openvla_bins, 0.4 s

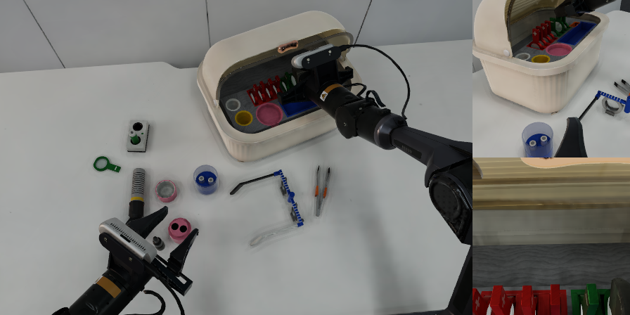R 137 -187 890, -35 -52 78, 91 -37 17, 6. L -98 112 673, 56 -59 58, 81 53 -25, 57. Camera 896, 0 -44 -90

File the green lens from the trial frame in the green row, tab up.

127 131 139 129 128 128 0 128 128 128 128 128 128 149
